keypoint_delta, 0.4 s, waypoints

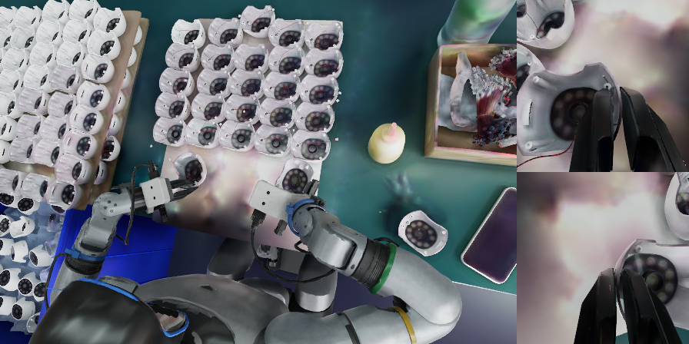R -126 655 69, -46 80 39, 45 -17 88, 6. L -325 647 95, 71 64 30, 23 19 -95, 7. Camera 709, -26 95 17, 96 27 0

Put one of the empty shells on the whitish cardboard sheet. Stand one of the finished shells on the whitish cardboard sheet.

R489504498512503509508504499 L505507501500497506504499492
